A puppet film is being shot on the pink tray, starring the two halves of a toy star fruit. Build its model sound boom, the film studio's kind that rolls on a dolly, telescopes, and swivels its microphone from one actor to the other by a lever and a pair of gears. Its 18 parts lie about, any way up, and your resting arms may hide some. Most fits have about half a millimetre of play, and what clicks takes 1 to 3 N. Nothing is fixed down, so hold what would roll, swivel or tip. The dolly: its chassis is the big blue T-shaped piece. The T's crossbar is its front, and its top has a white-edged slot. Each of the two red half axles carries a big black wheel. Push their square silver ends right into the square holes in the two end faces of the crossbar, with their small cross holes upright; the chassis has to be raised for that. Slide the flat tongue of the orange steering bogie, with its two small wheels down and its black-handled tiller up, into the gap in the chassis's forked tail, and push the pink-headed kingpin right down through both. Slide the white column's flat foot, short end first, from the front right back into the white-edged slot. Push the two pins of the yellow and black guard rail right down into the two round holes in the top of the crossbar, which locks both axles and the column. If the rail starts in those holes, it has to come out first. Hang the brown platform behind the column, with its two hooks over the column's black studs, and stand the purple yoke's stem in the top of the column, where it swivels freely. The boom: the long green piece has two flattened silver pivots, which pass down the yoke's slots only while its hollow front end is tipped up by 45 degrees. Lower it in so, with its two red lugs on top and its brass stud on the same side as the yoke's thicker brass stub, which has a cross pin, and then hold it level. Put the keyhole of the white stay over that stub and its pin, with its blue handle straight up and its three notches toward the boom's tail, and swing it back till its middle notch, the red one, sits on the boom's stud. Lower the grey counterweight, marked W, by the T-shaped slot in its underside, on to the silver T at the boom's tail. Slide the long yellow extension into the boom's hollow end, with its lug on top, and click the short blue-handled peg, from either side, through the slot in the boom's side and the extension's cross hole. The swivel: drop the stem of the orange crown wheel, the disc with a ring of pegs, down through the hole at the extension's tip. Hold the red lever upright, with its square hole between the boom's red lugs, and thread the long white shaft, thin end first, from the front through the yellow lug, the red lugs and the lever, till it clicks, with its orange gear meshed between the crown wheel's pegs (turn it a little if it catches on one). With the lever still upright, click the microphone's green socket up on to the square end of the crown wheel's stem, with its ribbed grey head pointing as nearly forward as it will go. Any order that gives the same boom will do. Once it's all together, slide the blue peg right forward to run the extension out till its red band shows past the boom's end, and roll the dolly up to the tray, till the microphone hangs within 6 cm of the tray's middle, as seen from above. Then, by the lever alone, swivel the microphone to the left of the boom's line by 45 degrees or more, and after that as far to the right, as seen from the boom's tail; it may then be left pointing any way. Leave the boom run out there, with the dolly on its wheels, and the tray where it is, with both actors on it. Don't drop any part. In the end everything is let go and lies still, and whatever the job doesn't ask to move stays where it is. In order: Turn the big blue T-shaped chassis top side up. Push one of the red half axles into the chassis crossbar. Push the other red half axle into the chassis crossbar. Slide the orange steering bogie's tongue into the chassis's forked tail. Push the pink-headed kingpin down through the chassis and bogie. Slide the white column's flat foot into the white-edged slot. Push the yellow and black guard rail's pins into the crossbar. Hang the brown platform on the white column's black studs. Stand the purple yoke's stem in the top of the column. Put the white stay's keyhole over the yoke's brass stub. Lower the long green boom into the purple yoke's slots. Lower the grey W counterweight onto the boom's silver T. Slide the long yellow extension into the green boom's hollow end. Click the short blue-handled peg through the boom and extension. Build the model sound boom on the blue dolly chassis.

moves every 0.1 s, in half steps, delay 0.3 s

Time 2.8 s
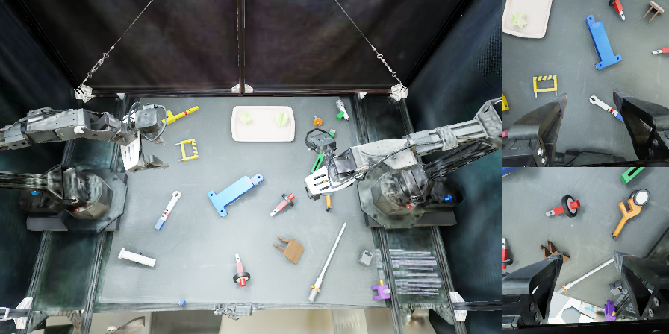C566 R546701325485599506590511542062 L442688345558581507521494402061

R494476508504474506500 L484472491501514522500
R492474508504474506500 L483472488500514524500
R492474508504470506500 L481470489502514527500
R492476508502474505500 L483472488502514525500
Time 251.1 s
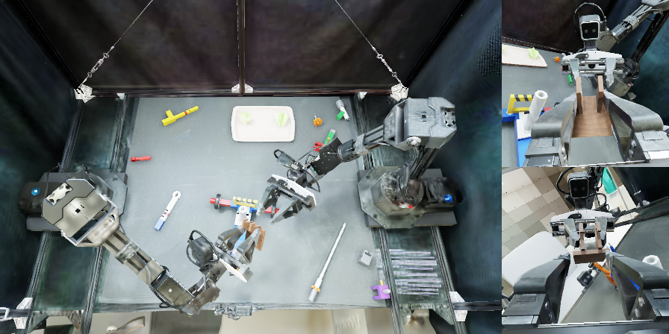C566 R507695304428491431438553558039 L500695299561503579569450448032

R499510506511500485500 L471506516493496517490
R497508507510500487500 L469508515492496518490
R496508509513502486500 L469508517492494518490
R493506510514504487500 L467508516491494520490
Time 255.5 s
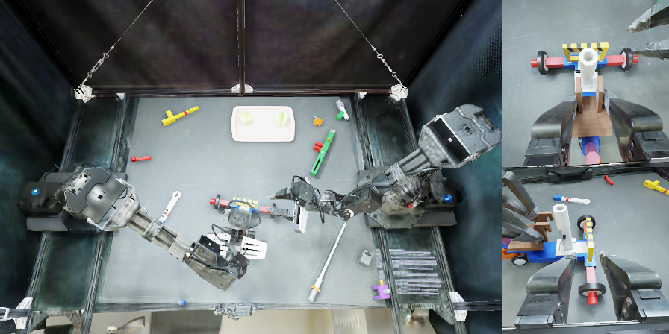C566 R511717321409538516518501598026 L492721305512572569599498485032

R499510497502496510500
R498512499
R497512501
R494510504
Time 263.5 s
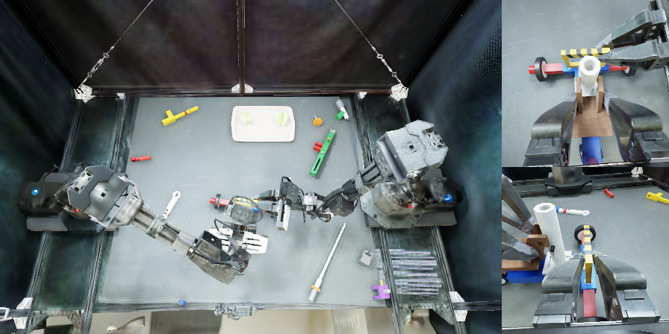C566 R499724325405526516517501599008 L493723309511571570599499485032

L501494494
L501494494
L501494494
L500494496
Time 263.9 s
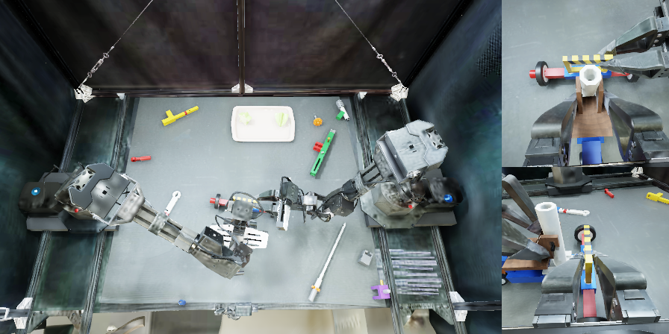C566 R499724325405526516517501599008 L493724312510570570599500486032

L501496494
L500494496
L500496496
L500498496
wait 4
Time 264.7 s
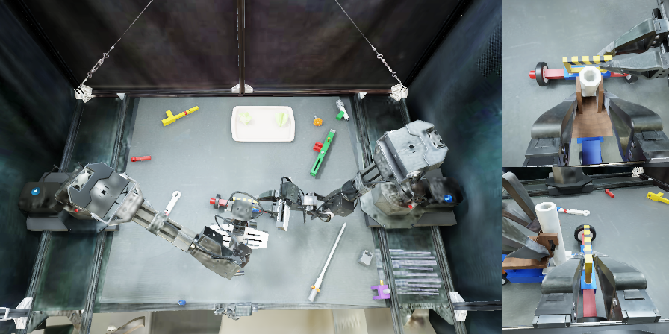C566 R499724325405526516517502599008 L493723311510571570599500486032

L500500500
L501502498503502499490
L501504498
L501506498
L500508500
L501510498
L500510500
L500510500
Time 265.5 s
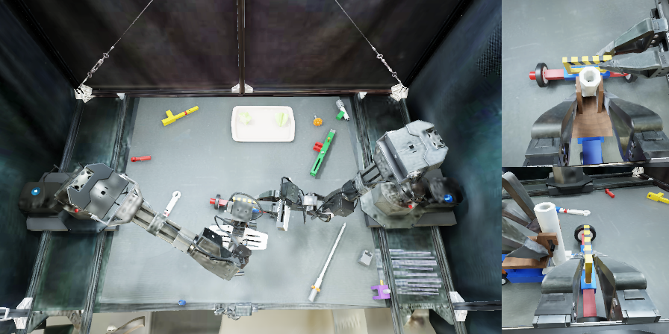C566 R499724325405526516517502599008 L493723311511570571599500485032

L500510500
L499512502
L498512499
L500514500
L501518498
L500524500
L500522500
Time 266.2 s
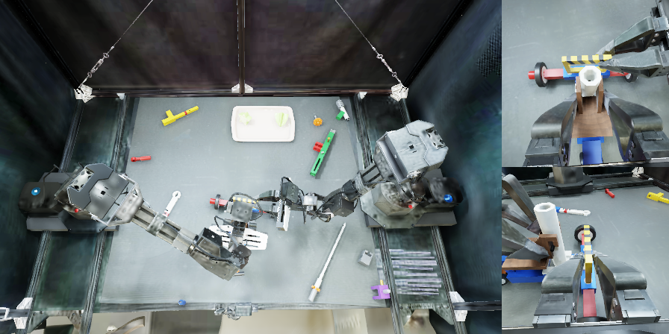C566 R499724325405526516517502599008 L493724311512570571599499485032

L499522502
L498520499
L498520499
L498520499
L500518500
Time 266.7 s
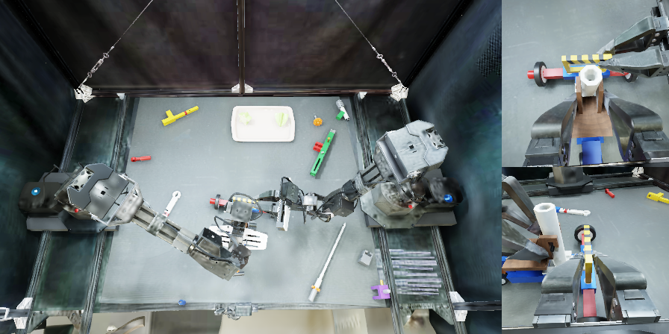C566 R499724325405526516517502599008 L493724311512570571599498485032

L499516502
L499510502
L498506499
hold
hold
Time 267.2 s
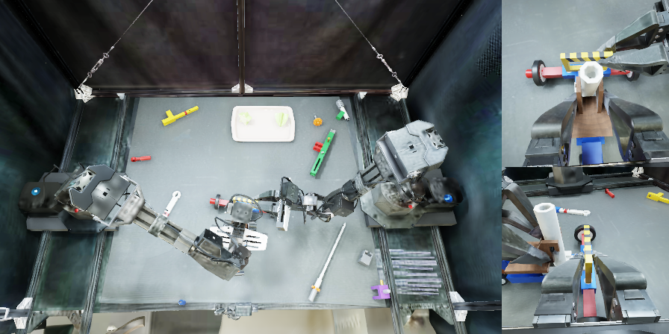C566 R499724325405526516517502599008 L493726311512570571599499485032

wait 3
R500500500500500500518
R500500500500500500518
R500500500500500500515
hold
hold
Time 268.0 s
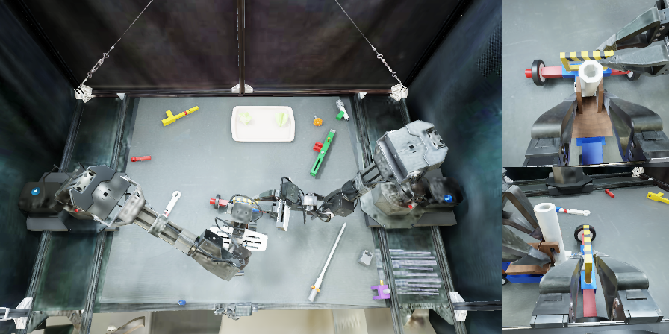C566 R499724325405526516517502599017 L493726311512570571599499485032

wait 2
R512496498
R522494499
R531490494
R534490493
R533490490
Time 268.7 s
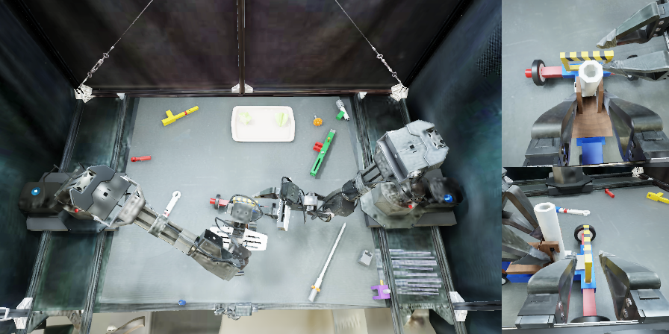C566 R500724325405526516517502599026 L493726311512570571599499485032

R533492488
R532492486
R532492486
R534492486
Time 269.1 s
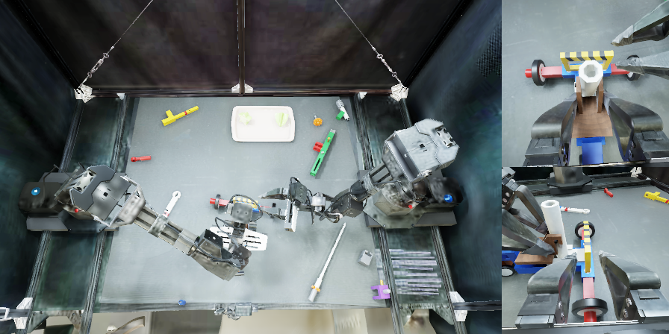C566 R505722324405526516517502599026 L493726311512570571599499485032

R531494489500498500500
R530496487497496497500
R529496484493494495500
R530496480492492494500
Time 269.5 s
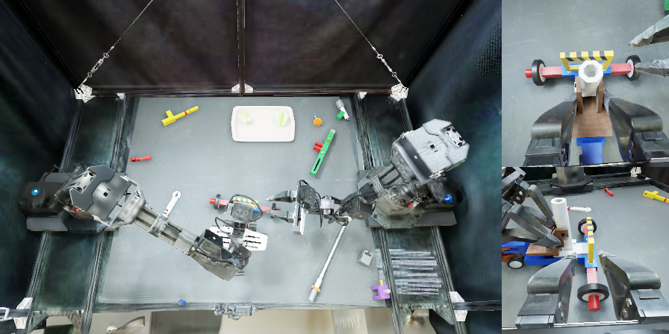C566 R510721321405525515516502599026 L493726311512570571599499485032

R531500479492490494500
R531500479492490492500
R532502477492490492500
R529500478492490492500
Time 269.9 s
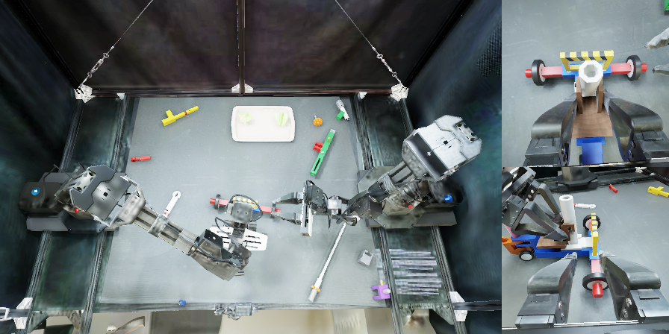C566 R514720319405527512514505599026 L493726311512570571599499485032

R530502476492490492500
R529502478492490492500
R530502476492490492500
R529502478494490493500
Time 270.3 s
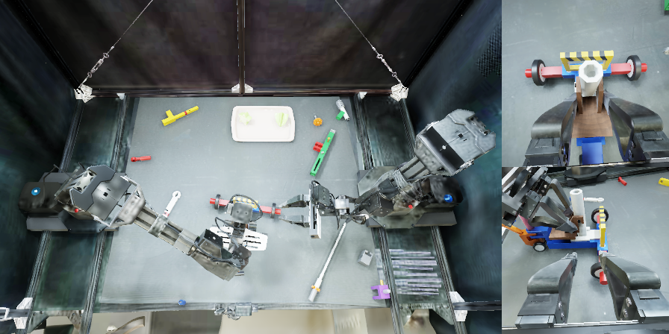C566 R520719315405532504508510599026 L493726311512570571599499485032

R532504477494488493500
R532504477492490492500
R529504478492490494500
R529504478494490493500
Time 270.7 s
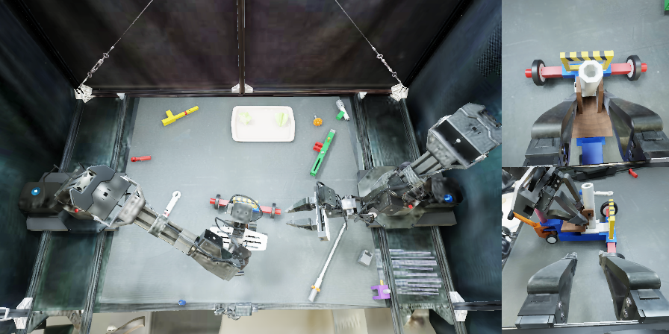C566 R524718311406535497503515599026 L493726311512570571599499485032

R527504477494488493500
R529504478494488493500
R531506479494488493500
R530504476494488493500
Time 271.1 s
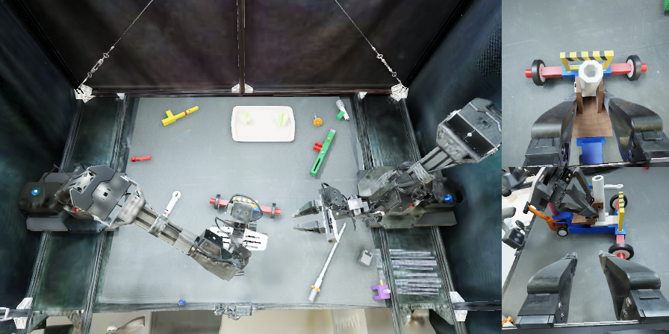C566 R529717307407537490498520598026 L493726311512570571599499485032

R530504476494488493500
R527506479494490493500
R529506478491490490500
R529506478489490484500
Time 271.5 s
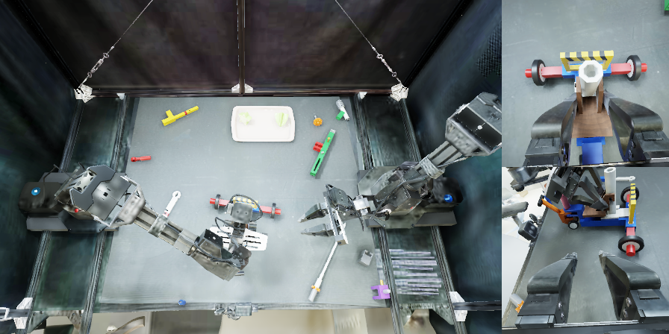C566 R533717304409538482492525597026 L493726311512570571599499485032

R530506476486490483500
R526506481489492484500
R525508482486496477500 L500500500500500500519
R526508481480498470500 L500500500500500500519
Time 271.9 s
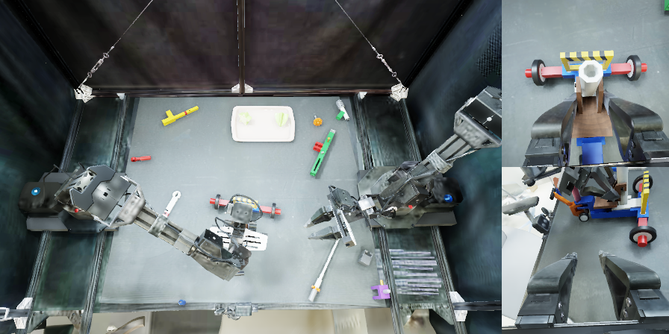C566 R538716300413541475488532594026 L493726311512570571599499485032

R525504478477500462500 L500500500498500499517
R519500480478500460500 L502494501
R518498477481500457500 L503490499
R518498479486500457500 L503490499
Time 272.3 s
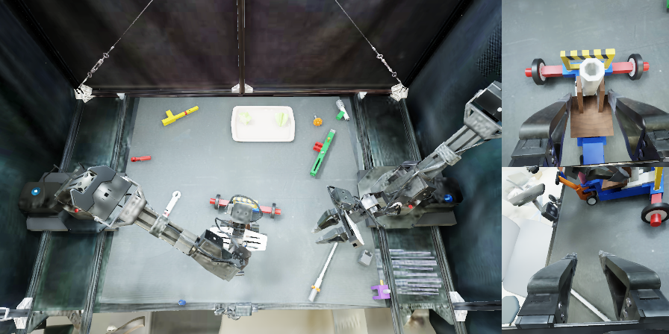C566 R543717297420551467491544589026 L493727311511570571599500485048

R518496477491500455500 L503492499
R517494477494500454500 L502492501
R511498485502498464500 L501484492
R507496488505498474500 L501474483
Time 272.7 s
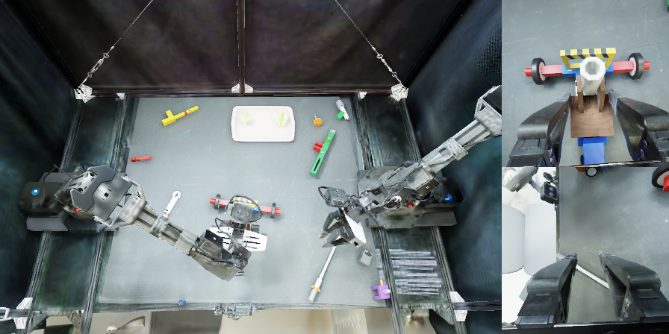C566 R548717293435565460505555583026 L493728311511570571599500485050

R505498489504500476500 L500468476
R505500489504498476500 L502464470
R499500493503498484500 L503472477
R499498493503500484500 L509472480
